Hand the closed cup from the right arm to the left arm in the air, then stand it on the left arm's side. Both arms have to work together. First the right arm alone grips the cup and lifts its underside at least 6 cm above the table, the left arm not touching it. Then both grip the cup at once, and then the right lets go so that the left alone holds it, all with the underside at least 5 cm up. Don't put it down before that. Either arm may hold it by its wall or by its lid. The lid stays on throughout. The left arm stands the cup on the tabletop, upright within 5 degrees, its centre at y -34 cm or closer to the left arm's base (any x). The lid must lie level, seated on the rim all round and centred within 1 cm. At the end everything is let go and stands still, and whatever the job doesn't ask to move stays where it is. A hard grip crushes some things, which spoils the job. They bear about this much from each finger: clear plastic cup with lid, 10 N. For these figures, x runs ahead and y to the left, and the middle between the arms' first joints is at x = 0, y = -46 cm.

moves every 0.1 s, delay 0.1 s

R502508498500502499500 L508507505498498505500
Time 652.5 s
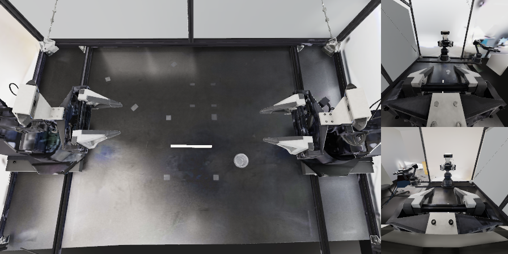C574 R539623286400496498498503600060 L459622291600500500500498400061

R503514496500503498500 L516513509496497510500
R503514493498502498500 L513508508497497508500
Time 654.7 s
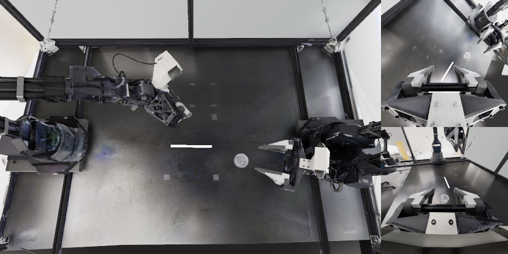C574 R548672275404518523524501597060 L495657311557581510554472421061

R503511497499503498500 L509495509489489514500
R503511497499503498500 L508493509489488514500
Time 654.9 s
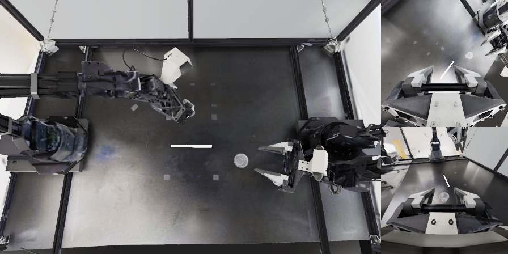C574 R548675275405519525526501597060 L496659312548588507562472427061

R503510498499503498500 L507492509490488514500
R503509498 L507491509491489514500
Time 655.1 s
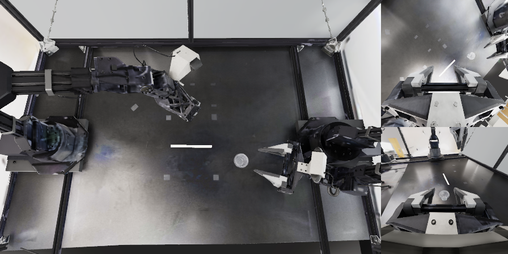C574 R549677274406521528528500596060 L498661312535594503572476435061

R502505499 L505490508495492508500
R502504499499501499500 L504489507496492507500
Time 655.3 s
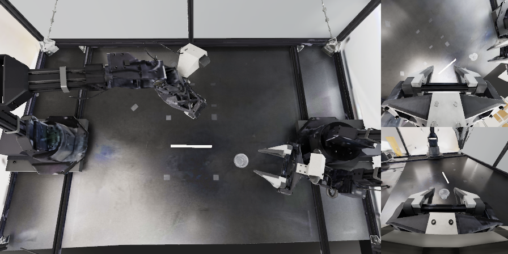C574 R549679274407521528529500596060 L498661313528596501576479438061

R502505499499502498500 L504489508495491509500
R502504499 L504488507495492508500
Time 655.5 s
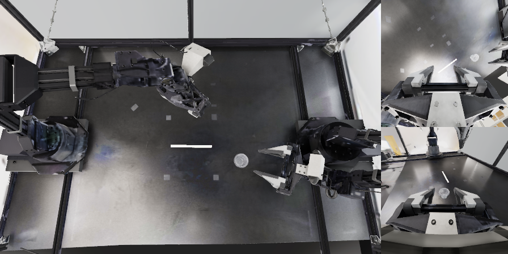C574 R549680274407522529530500595060 L499662313522598500580482442061

R502505498499502499500 L504488508495491509500
R502505498500502498500 L505488509495489511500
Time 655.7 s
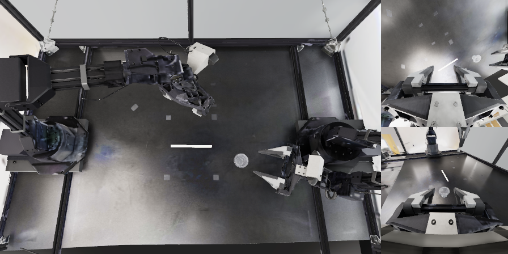C574 R550681274408523531531500595060 L500663313514599497583486446061

R502503499 L503487507497493507500
L501485506499496501500
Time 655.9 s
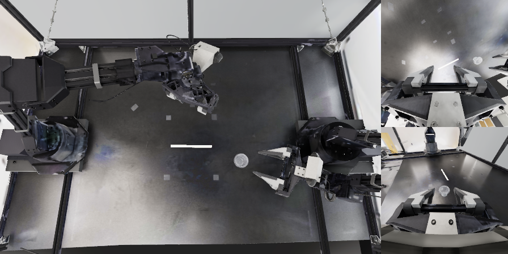C574 R550682273409525532533500594060 L500664314504600494587493452061

L501484506500498498500
R501498500 L501484505501498497500
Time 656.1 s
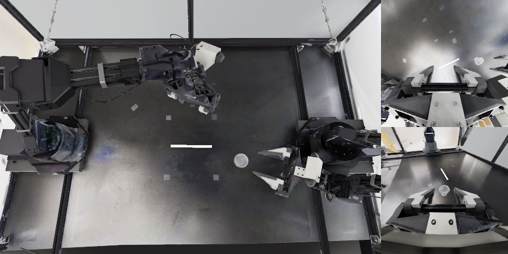C574 R550682274409525532533500594060 L500663314504600494587494452061

R501498500 L500485506501498497500
L501485505501498497500
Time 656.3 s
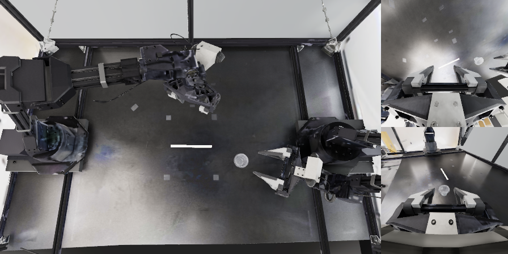C574 R550682273409525532533499594060 L500663314503600494588494452061

L501485504501498497500
L500486503501499497500
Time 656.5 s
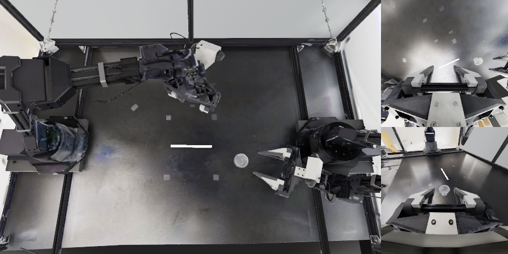C574 R550682273409525532533500594060 L501662315504600494588493453061

L500490502
L500494501
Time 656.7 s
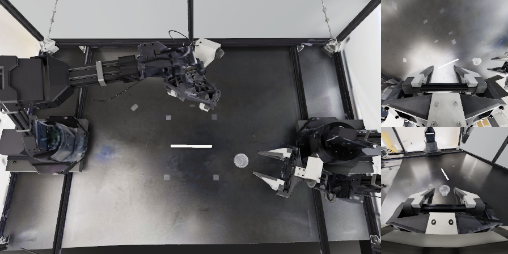C574 R550682273408525532533500594060 L501660315506600494588492454061

L500498501
hold
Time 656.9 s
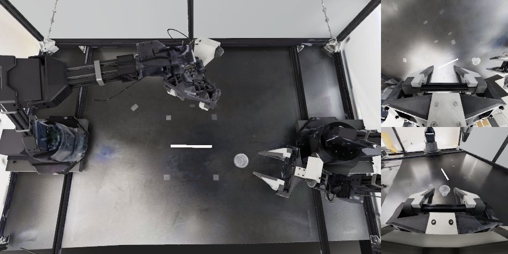C574 R550682273409525532533500594060 L501660315506600494588492454061

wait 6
R494511501500503500500
R488521502499507501500
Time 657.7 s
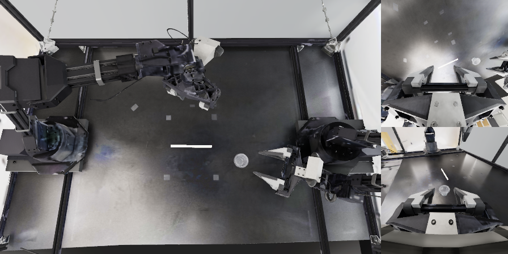C574 R550682273408525532533499594060 L501660315506600495588492454061

R489518502499506500500
R487516504500505500500
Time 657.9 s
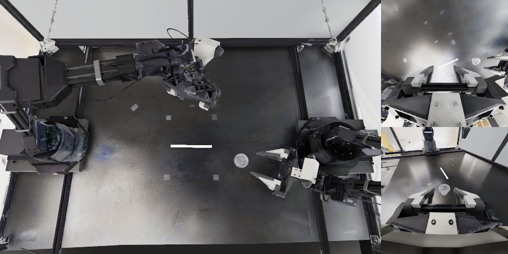C574 R548686274410525535536499593060 L501660315506600495588492454061

R485515504499503500500
R484516506499504501500
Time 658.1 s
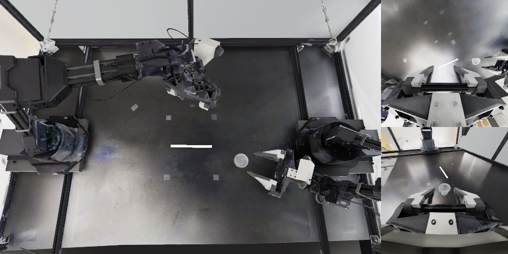C574 R546688274410525536537499593060 L501660315506600495588492454061

R486514506499503501500
R489510503
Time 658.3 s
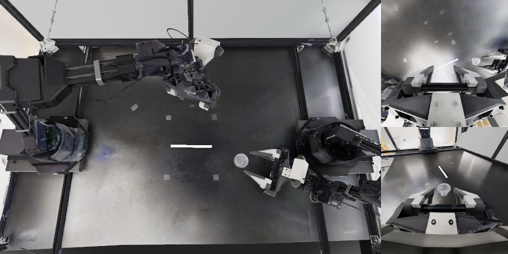C574 R544691275411525538539499592060 L501660315506600495588492454061

R491507504
R491506503
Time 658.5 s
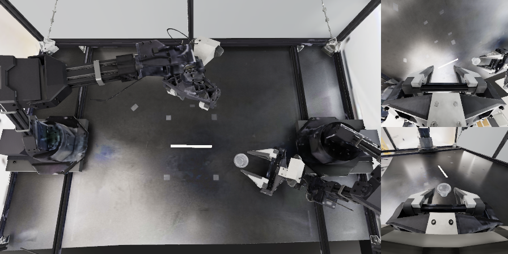C574 R543692276411524538539499592060 L501660315506600495588492454061

R491505504
R491505504
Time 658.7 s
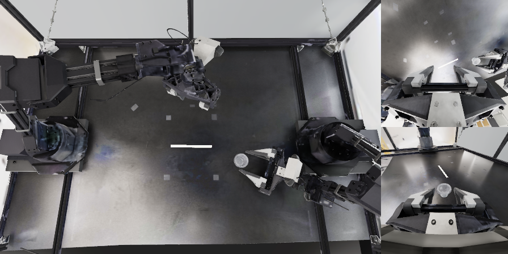C574 R541693276411525538539499592060 L501660315506600495588492454061

R491505504
R492504504
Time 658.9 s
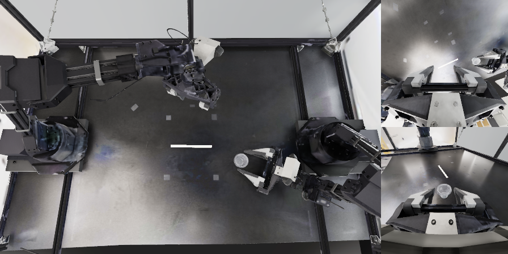C574 R540693277411525538539499592060 L501660315506600495588492454061

R495504503499502500495
R497503502499502500495
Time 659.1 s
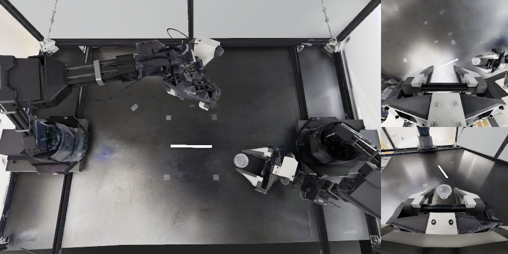C574 R539694277411525538539499592058 L501660315506600495588492454061

R497502501499502500495
R498502502499502500495
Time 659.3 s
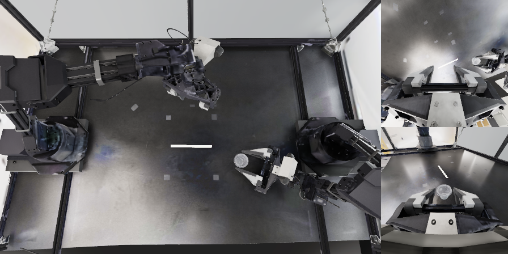C574 R539694277411525538539499592055 L501660315506600495588492454061

R498502502499502500495
R499502501499502500495
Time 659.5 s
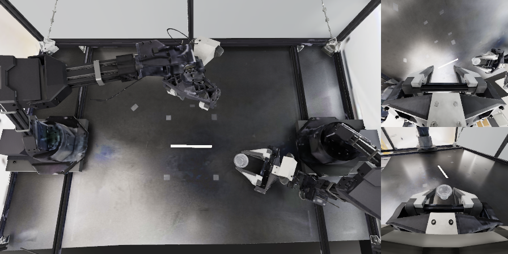C574 R539694277411525538539499592052 L501660315506600495588492454061

R499501501500501500495
hold
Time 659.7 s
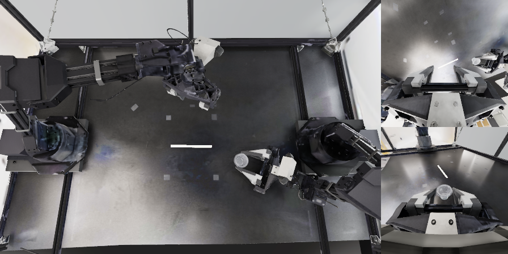C574 R538694277411525539540500592050 L501660315506600495588492454061

hold
hold
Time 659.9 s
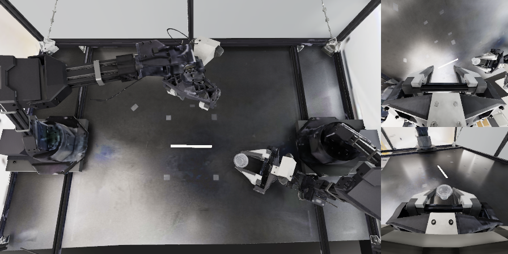C574 R538694277411525539540500591049 L501660315506600495588492454061

R500500501500500500508
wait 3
R496493504
R491486509500501500500
R482481517
